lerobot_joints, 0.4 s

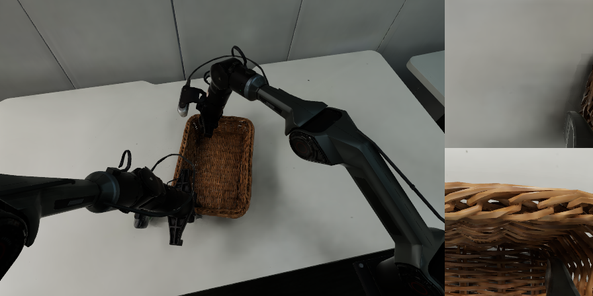R joints 29 153 -139 9 65 -49, 488 2 40, 13 26 -96, 96 -29 5, 32. L joints -37 106 -41 -53 19 -60, 222 65 47, 5 -40 -91, 94 -29 18, 15. Camera 2 44 663, 53 -10 -84, -19 -98 0
{"right_j1.pos": 29.4, "right_j2.pos": 153.4, "right_j3.pos": -138.8, "right_j4.pos": 8.9, "right_j5.pos": 64.7, "right_j6.pos": -49.4, "right_grip.pos": 31, "left_j1.pos": -37.3, "left_j2.pos": 105.6, "left_j3.pos": -41.1, "left_j4.pos": -53.1, "left_j5.pos": 18.8, "left_j6.pos": -60.0, "left_grip.pos": 15}

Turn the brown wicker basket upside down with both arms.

{"right_j1.pos": 26.8, "right_j2.pos": 141.5, "right_j3.pos": -122.7, "right_j4.pos": 15.0, "right_j5.pos": 56.9, "right_j6.pos": -51.1, "right_grip.pos": 27, "left_j1.pos": -42.9, "left_j2.pos": 97.6, "left_j3.pos": -46.4, "left_j4.pos": -9.2, "left_j5.pos": 27.2, "left_j6.pos": -102.0, "left_grip.pos": 0}
